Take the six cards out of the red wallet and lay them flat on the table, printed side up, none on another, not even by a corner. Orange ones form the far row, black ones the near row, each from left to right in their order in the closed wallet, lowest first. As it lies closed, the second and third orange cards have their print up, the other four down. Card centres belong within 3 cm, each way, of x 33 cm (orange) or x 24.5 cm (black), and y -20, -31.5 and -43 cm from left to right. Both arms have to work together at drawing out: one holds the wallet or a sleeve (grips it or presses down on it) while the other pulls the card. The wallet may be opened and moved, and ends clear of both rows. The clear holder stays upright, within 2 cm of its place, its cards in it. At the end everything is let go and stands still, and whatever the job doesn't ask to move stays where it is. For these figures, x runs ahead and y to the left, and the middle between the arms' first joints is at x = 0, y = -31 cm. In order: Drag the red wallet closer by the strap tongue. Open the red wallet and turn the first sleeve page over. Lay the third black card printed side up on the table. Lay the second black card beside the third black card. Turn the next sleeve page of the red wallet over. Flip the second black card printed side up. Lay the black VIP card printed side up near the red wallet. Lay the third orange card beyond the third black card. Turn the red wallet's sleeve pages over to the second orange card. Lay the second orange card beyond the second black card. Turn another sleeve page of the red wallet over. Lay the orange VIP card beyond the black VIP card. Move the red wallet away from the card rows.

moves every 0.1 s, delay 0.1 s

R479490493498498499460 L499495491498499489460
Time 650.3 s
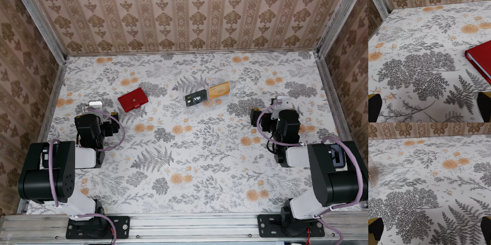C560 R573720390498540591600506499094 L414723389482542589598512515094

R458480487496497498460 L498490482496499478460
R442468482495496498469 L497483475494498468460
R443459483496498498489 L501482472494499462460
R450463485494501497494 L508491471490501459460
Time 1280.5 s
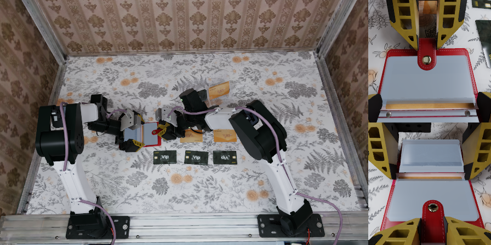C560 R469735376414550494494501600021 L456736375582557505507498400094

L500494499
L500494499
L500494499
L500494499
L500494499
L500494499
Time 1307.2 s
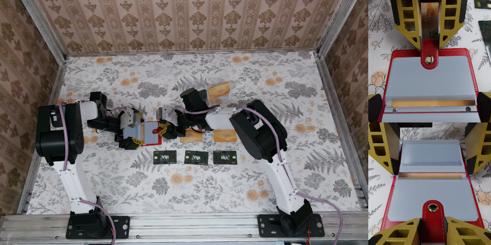C560 R470735377414551495495501600021 L455735377582557506506501400093

L500504498
L500504497
L500504498498500500500
L500504498
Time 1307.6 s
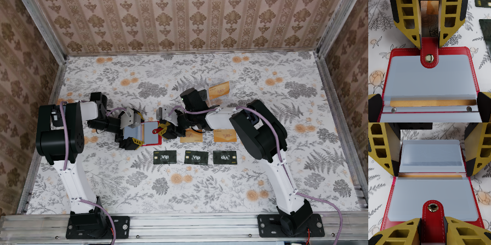C560 R470735377414551495495501600021 L455735377582557505506500400093

L500504497
L500503498
L500502498
L500502498
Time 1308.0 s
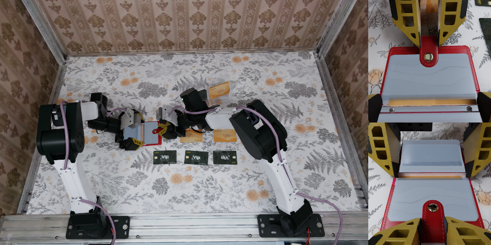C560 R470735377414551495495501600021 L456736377582557505506499400093

L500502498
L500502498
L500502498
L500502498
L500502498
L500502498
L500501498
L500501498
L500501498
L500501498
L500501498
L500501498
L500501498
L500501498
L500501498
L500502498498500500500
L500503497
L500503497
L500504496
L500504497
L500504497
L500504497
L500504497
L500504497
L500503497
L500503497
L500504497
L500503497
L500503497
L500503497
L500503497
L500503497
L500503497
L499503497
L499503497498500500495
L499503497498500500495
L499503497498500500495
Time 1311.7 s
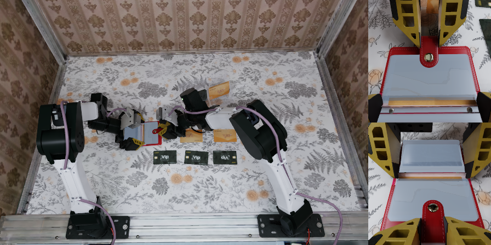C560 R470735377414550495495501600021 L456736377582556505507499400092

L499504496498501501495
L499504496498501501495
L499504495498501502495
L499503494497501502495
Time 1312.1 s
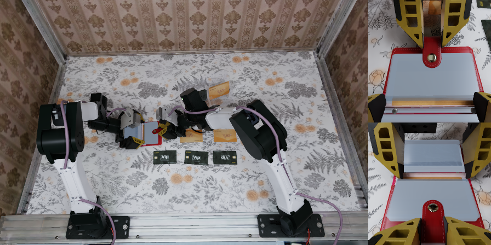C560 R470735377414550495494501600021 L456736377583556506507500400086

L499503494497501502495
L499503493497501502500
L499503493496501502500
L499503493496501502500
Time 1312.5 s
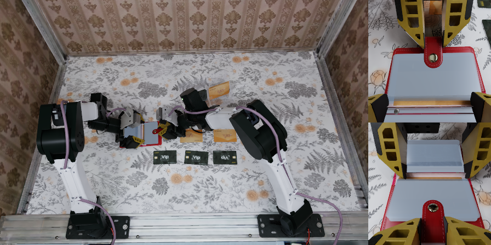C560 R470735377414550495494501600021 L456736378583556506507500400081

L499503493496501502500
L499503493496501502500
L499503493496501502500
L499503493496501502500
L499503494496501502500
L499503495497500502500
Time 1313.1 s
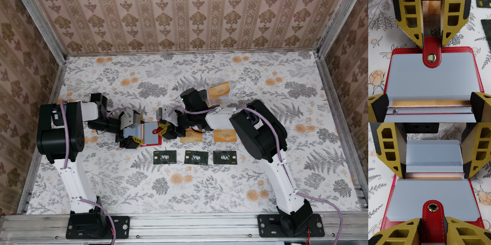C560 R470735377414550495494501600021 L456736377583555506507500400081

L499503495497500502500
L499503496497500502500
L499503496497500502500
L499503496497500502500
L499503496497500502500
L499503496497500502500
L499503496497500502500
L499503496497500502500
L499503496497500502500
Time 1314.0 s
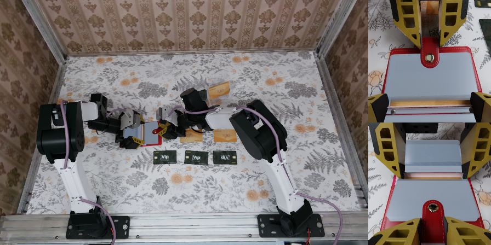C560 R470735377414550495494501600021 L456736377583555505506500400081

L499503497497500502500
L499503497497499502500
L499503497497499502500
L499503497497499502500
L499503497497499502500
L499503497497499502500
L499503497497499502500
L499503497497499502500
L499502497497499501500
L499502498497499501500
L500502498497499501500
L500502498497499501500
L498502498
L496502497
L495502497
L494502497
L492502497
L491502497
L490502500
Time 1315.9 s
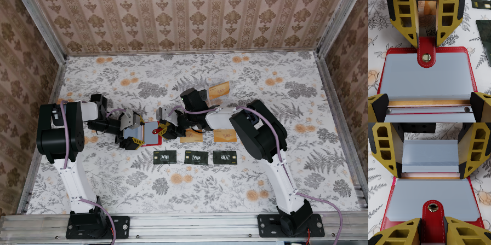C560 R470735377414550495494501600021 L456736376583555504506498400080

L489502501
L490502501
L491501501
L491501502
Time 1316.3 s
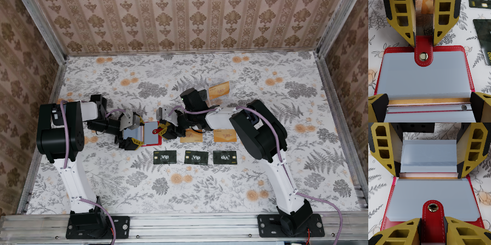C560 R470735377414550495494501600021 L455736375583555503505498400080

L491501502
L492501503
L492502503
L492502504
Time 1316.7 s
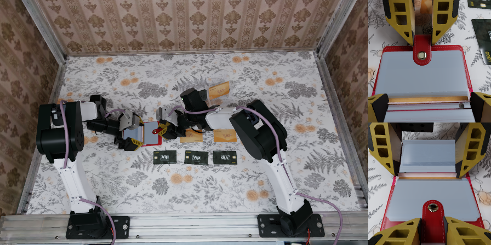C560 R470735377414550495494501600021 L455736375583555502505497400080

L492501504
L492501504
L492501504
L492501504
L492501504
L493501504
L493501504
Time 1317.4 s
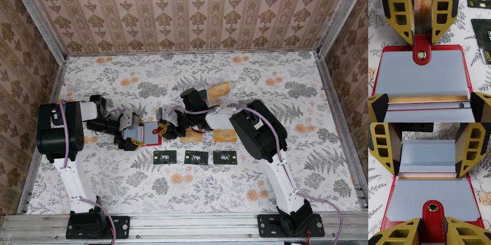C560 R470735377414550495494501600021 L455736375583555502505497400080

L494501504
L494502504
L494502504
L494501504
L494501504
L494501504
L494501504
L494501504
L495497504501499501514
L495492505501498502514
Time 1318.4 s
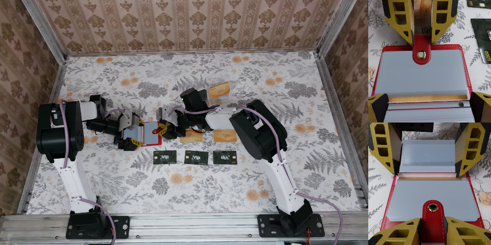C560 R470735377414550495494501600021 L455736374583555501504496400083

L496489507502498502508
L497486511504498503500
L500484512503498502500
L503483513503498502500
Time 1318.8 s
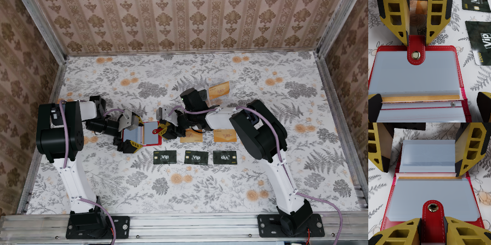C560 R470735377414550495494501600021 L455736373583555499504492400093

L506482515502497501500
L509481516503497501500
L510481517503497500500
L512481517504498500500
